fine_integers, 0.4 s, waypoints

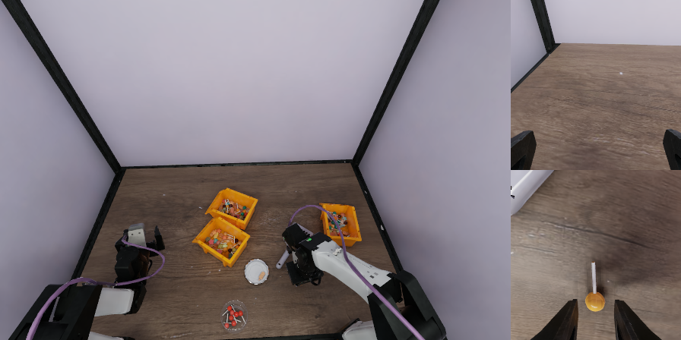R 199 -208 32, -1 -1 -100, 20 -98 1, 24. L 361 330 97, 95 20 -23, 20 -98 -5, 87. Camera -55 -30 873, 66 -5 -75, -5 -100 1
19903,-20785,3168,31122,3175,-126,2443,36086,33024,9744,-23384,-1891,-18361,8737

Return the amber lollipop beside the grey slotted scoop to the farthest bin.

19472,-20786,3242,31205,3304,-248,2470,36084,33046,9744,-23367,-1918,-18348,8760
